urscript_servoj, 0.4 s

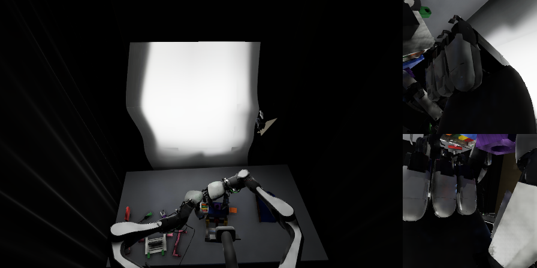R joints -22 -89 110 -97 73 25, 418 -36 130, -63 8 -77, -11 -99 -1, 33, tips 30 105 76, 33 45 81, 25 75 10, 40 75 -2, 55 74 -17. L joints 33 -67 52 -76 -36 113, 425 39 98, -12 -82 -56, 99 -13 -1, 65, tips 31 -121 72, 33 -29 76, 16 -73 11, 31 -72 -4, 44 -72 -18. Camera -56 55 1193, 70 -2 -71, -4 -100 -2
servoj([-0.3892, -1.5602, 1.9143, -1.6886, 1.2715, 0.4328]) # right
rq_move(165) # right
set_thumb([0.030, 0.105, 0.076]) # right
set_index([0.033, 0.045, 0.081]) # right
set_middle([0.025, 0.075, 0.010]) # right
set_ring([0.040, 0.075, -0.002]) # right
set_little([0.055, 0.074, -0.017]) # right
servoj([0.5744, -1.1749, 0.9122, -1.3235, -0.6348, 1.9660]) # left
rq_move(80) # left
set_thumb([0.031, -0.121, 0.072]) # left
set_index([0.033, -0.029, 0.076]) # left
set_middle([0.016, -0.073, 0.011]) # left
set_ring([0.031, -0.072, -0.004]) # left
set_little([0.044, -0.072, -0.018]) # left

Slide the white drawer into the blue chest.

rq_move(255) # right
set_thumb([0.030, 0.105, 0.075]) # right
servoj([0.5675, -1.0539, 0.8703, -1.2419, -0.5735, 1.8421]) # left
rq_move(62) # left
set_thumb([0.031, -0.120, 0.072]) # left
set_index([0.033, -0.030, 0.076]) # left
